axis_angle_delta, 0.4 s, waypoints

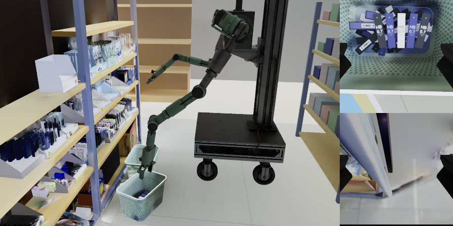R 734 -416 559, 75 3 -67, 3 -100 -1, 75. L 560 543 239, 16 -7 -98, -38 -93 0, 75. Base. Camera 215 2049 1194, 12 -93 -34, -99 -13 0

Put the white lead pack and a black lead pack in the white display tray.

right position: 0.0 0.0 0.0; rotation: 0.45 -0.89 -0.08 0.1
left position: 0.0 0.0 0.0; rotation: 0.32 -0.73 -0.60 0.1
base: 1.2 -1.5 0.0
